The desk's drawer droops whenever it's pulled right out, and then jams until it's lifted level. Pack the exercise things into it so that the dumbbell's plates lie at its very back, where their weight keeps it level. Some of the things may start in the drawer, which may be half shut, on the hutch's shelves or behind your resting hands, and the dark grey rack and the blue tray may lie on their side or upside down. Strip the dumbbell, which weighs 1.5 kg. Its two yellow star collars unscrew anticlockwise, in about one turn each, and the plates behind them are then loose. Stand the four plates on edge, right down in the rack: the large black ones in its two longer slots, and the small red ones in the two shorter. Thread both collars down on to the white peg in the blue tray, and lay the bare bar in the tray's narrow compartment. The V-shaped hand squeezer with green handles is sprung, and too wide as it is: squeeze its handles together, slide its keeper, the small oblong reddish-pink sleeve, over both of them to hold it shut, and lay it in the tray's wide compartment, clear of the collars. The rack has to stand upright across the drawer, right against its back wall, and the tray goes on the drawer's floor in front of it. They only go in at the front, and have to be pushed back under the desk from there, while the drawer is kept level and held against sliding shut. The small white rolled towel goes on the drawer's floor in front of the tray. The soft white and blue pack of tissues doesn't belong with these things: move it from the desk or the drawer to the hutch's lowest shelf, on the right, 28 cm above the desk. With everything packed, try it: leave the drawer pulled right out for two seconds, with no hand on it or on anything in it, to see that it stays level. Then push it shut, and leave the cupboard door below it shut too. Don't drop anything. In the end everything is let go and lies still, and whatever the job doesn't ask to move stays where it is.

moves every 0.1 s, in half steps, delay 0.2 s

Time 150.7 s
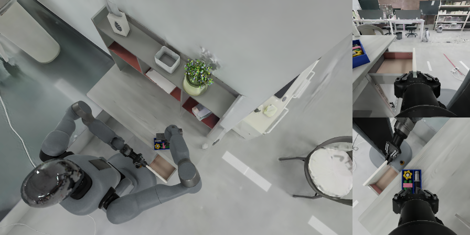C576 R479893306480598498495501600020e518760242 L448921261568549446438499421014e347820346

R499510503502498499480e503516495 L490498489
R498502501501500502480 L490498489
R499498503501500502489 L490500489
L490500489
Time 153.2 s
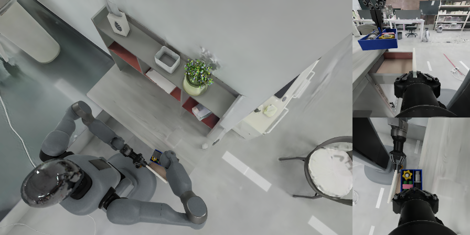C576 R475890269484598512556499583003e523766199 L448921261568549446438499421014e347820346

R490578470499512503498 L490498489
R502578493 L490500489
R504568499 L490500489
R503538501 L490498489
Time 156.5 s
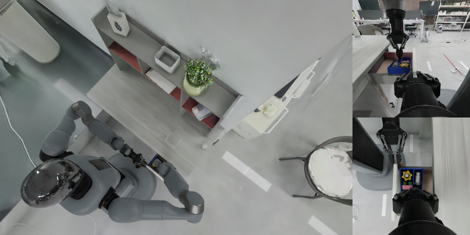C576 R473923264484598512562500578003e522781207 L448921261568549446438499421014e347820346

R508496491499500496498e504482518 L492500488
R506496494 L492500488
R502502499496500495498 L492500488
R498508501493500492498 L492500488
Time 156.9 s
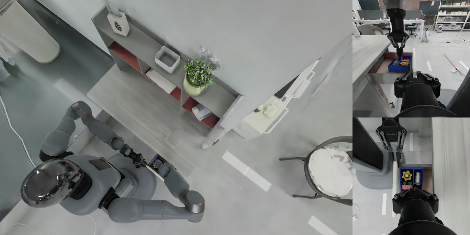C576 R475922262487599511563500578003e523780209 L448921261568549446438499421014e347820346

R496510501492498490498 L492500488
R496506501494500494498e499496547 L492500488
R497508503494500494498e497492554 L492500488
R503510503494498489498 L492500488
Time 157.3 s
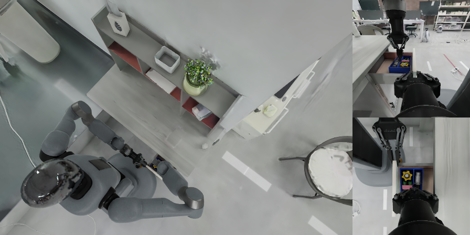C576 R474924262491599506563501577003e522781214 L448921261568549446438499421014e347820346

R501512504494498489498 L492500488
R497508499494500494498e493494549 L492500488
R499508503496500493498e491490560 L492500488
R506508504494498489498 L492500488
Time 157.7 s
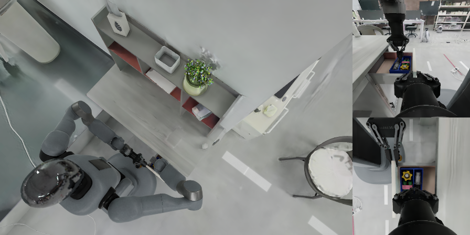C576 R473926262497600501564501577003e521782223 L448921261568549446438499421014e347820346

R503510501492498490498 L492500488
R499508503496500495498 L492500488
R501510502496498493498e484492558 L492500488
R504512499492500490498e476488578 L492500488
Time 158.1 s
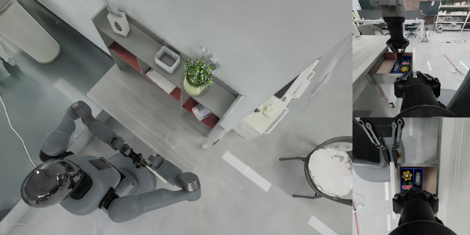C576 R473928263503600497564501577003e518781236 L448921261568549446438499421014e347820346

R502510506492498490498 L492500488
R506510506495498491498 L492500488
R505512503495498491498e474496555 L492500488
R504508499496498495498e476488553 L492500488
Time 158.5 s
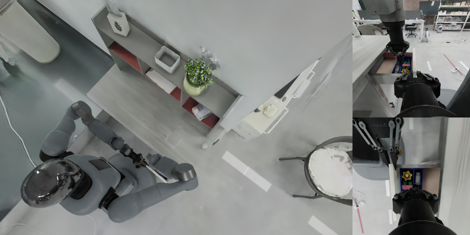C576 R473929263508599493564501577003e515780245 L448921261568549446438499421014e347820346

R506502498 L492500488
R506500498 L492500488
R506500498 L492500488
R504500501 L492500488
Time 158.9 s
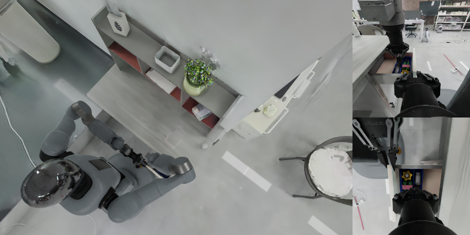C576 R473930263510599491563501578003e512779252 L448921261568549446438499421014e347820346

R504500501 L492500488
R504500499 L492500488
R504500499 L492500488
R504500501 L492500488
R504500501 L492500488
R504500499 L492500488
R504500499 L492500488
R504500499 L492500488
R504500501 L492500488
R504500501 L492500488
L492500488
R504500499501500497518 L492500488
R504500499501500497518 L492500488
R499500496500500500514 L492500488
R496500495 L492500488
R499502496 L492500488
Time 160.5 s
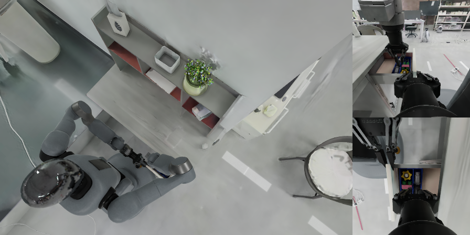C576 R474930264511599492563499578019e512779252 L448921261568549446438499421014e347820346

L492500488
L492500488
L492500488
L492500488
R496480495 L492500488
R495458491 L492500488
R494452494503518501488e510458492 L492500488
R492458496505536503488e514464480 L492500488
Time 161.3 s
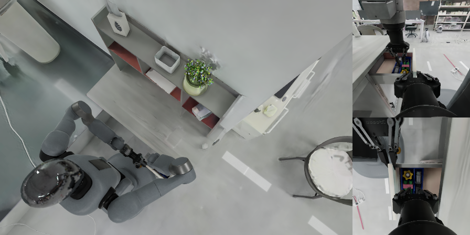C576 R474927262511599491563500578019e513777250 L448921261568549446438499421014e347820346

R499472496509556501493 L492500488
R497484499511574501500 L492500488
R492492496513584502500 L492500488
R491494499514588504500e522522421 L492500488
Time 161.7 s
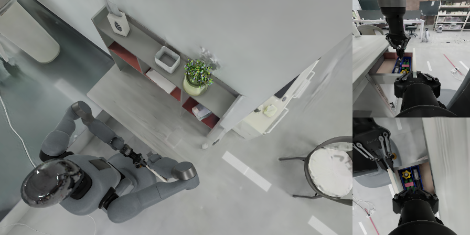C576 R474921261507599493589497546006e517775241 L448921261568549446438499421014e347820346

R492498496514590504500e515524421 L492500488
R497498499513590502500 L492500488
R493502492511588502500 L492500488
R494504496513584502500 L492500488
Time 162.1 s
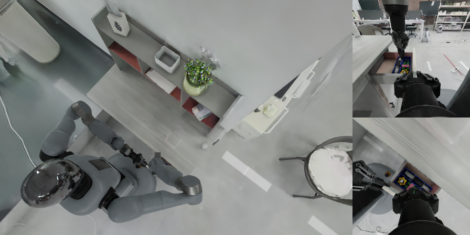C576 R473921261504600500598497480006e521781223 L448921261568549446438499421014e347820346

R489516493510558503500e493546437 L492500488
R488528489505536503500e490546457 L492500488
R494536494503518501500 L492500488
R499540496 L492500488
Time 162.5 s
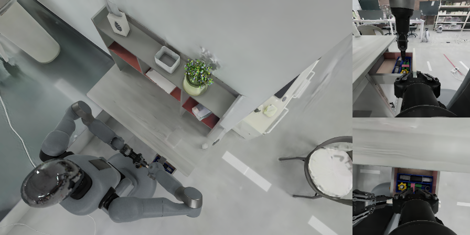C576 R471924259504600506579501439006e521788212 L448921261568549446438499421014e347820346

R512526517 L492500488
R522512528 L492500488
R531502542508500493500 L492500488
R534498545514500487500 L492500488
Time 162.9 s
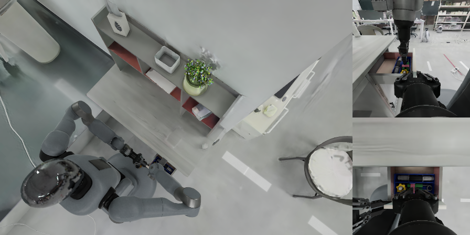C576 R473929260503600505578501437006e519792211 L448921261568549446438499421014e347820346

R532498544525500481500e492520484 L492500488
R528500539531500475500e488532477 L492500488
R522502528535502471500 L492500488
R519502532540500469500 L492500488
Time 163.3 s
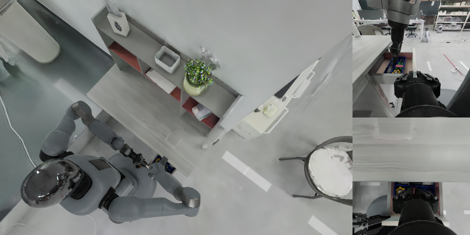C576 R481929270518596523578500437006e518796211 L448921261568549446438499421014e347820346

R517506526540498468500 L492500488
R518508521538500468500 L492500488
R512510517528500478500e464564470 L492500488
R510510511518500483500e468554454 L492500488
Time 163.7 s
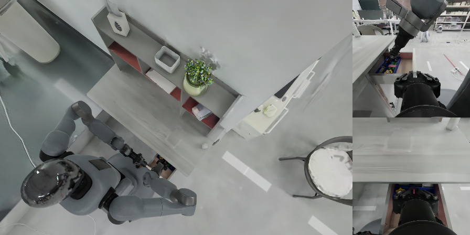C576 R487928278540576551578501437006e514805209 L448921261568549446438499421014e347820346

R518506502514504487500 L492500488
R515504508513502489500 L492500488
R506502506506502494500e485520482 L492500488
R503500503e491512480 L492500488
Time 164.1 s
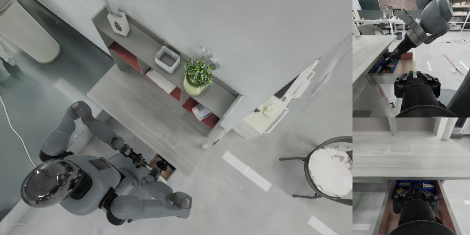C576 R489929280547565560578501438006e508814205 L448921261568549446438499421014e347820346

R504500501 L492500488
L492500488
L492500488
L492500488
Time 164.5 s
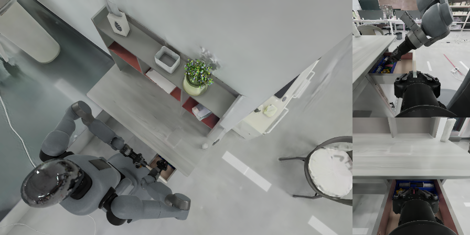C576 R489929280548565560578501437006e507816203 L448921261568549446438499421014e347820346

L492500488
L492500488
L492500488
L492500488
L492500488
R485490482 L492500488499502503527
R471480465 L492500488498502501527
R451456443484498514500e510468429 L492502490498502501522
R443432433469498525500e526436413 L497502497500500500506
R457392453469502532500 L485490507
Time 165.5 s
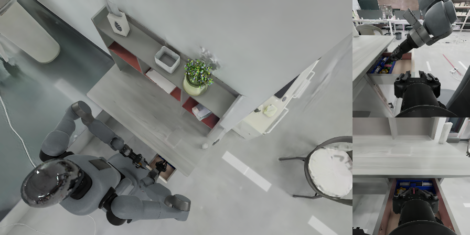C576 R484926274546569556579498438006e509811198 L448920260568549445438498422039e346819346

R464372474467502532500 L474476515
R508372510483506518540 L462458525
R543386534496510506540e510444461 L457444529
R593430544508520487540e497482473 L453440531
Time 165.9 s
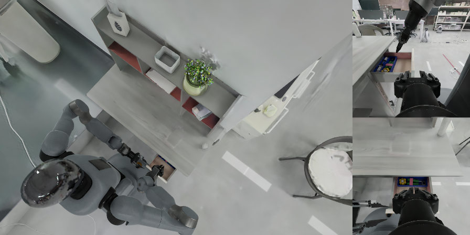C576 R479905266531587537577499436017e514797186 L443916264568549446438498421040e341815349

R626456559523526473524 L455440528
R632482548521528470512 L463450521e441460507
R636482551523528467500 L470458517e448470501
R634484554523528469500 L487476506
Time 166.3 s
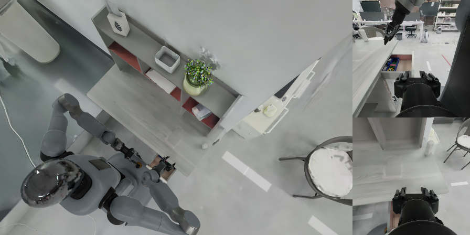C576 R503893276550577539565496424059e514795184 L434905271568549445438498422040e331805353

R635484549521528470500e485548524 L497492499
R635484549521528468500e481556525
R629488545521530470500
R598492534516522478500
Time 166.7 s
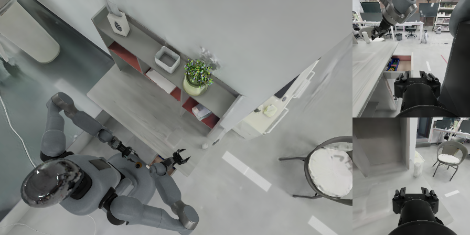C576 R531888288574555538547498412059e513801190 L432902272568549445438498421040e326803353

R572494524511516484500
R537496511506508492500e487524504
R512498504e489516491
R499504496
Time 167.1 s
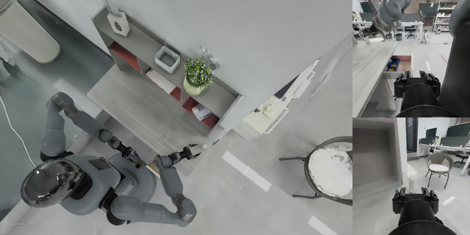C576 R546886294584542534537501407059e511808196 L432902272568549445438498422040e326803353

hold
hold
hold
R517510507
